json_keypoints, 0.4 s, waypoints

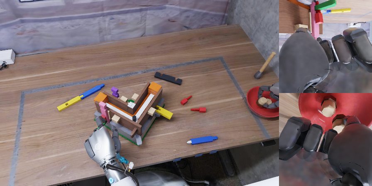R 434 -554 62, 15 19 -97, -99 0 -15, 29, tips -31 -139 247, -31 -179 250, -8 -135 151, 11 -139 143, 32 -146 135. L 421 120 158, 77 -18 -61, 54 70 47, 26, tips -21 150 239, -20 183 240, 0 141 147, 18 144 139, 35 150 128. Camera 48 86 883, 55 -12 -83, -21 -98 0
{"right": {"points": [416.3, -576.8, 178.6, 458.5, -554.1, 65.9, 409.8, -554.3, 58.4], "thumb": [-31.5, -138.6, 247.4], "index": [-31.0, -179.3, 250.1], "middle": [-8.2, -134.8, 151.4], "ring": [11.0, -138.5, 142.9], "little": [32.3, -146.0, 135.2]}, "left": {"points": [328.0, 141.9, 231.4, 432.8, 136.3, 169.0, 408.4, 104.3, 147.6], "thumb": [-21.2, 149.8, 239.4], "index": [-20.4, 182.5, 239.7], "middle": [0.2, 141.2, 146.5], "ring": [17.9, 144.5, 138.6], "little": [35.4, 150.0, 128.3]}}

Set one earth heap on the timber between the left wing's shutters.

{"right": {"points": [415.1, -574.8, 195.5, 442.5, -552.7, 80.4, 422.8, -552.9, 77.4], "index": [-31.0, -179.5, 250.2], "middle": [-8.3, -134.9, 151.3]}, "left": {"points": [328.0, 141.9, 231.5, 432.6, 135.9, 168.9, 408.8, 104.7, 147.9], "thumb": [-21.2, 149.7, 239.4], "index": [-20.5, 182.8, 239.8], "ring": [17.9, 144.5, 138.5]}}
